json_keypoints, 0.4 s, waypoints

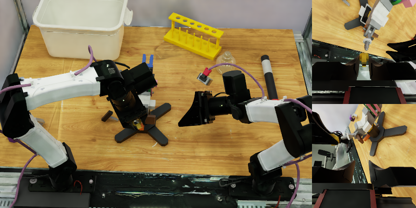R 174 -69 119, 13 93 -34, 62 -34 -71, 42. L 122 79 176, 38 -12 -92, 41 -87 28, 27. Camera -668 0 1199, 64 2 -77, 3 -100 0
{"right": {"points": [158.1, -180.2, 160.3, 154.3, -57.7, 141.5, 193.0, -79.3, 97.4]}, "left": {"points": [76.9, 93.1, 286.3, 131.7, 58.7, 182.6, 112.7, 99.3, 169.6]}}

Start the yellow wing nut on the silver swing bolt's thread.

{"right": {"points": [158.4, -180.4, 160.5, 154.2, -57.8, 142.3, 193.0, -79.1, 97.9]}, "left": {"points": [83.9, 90.3, 280.7, 138.0, 68.0, 175.5, 130.4, 85.5, 169.7]}}
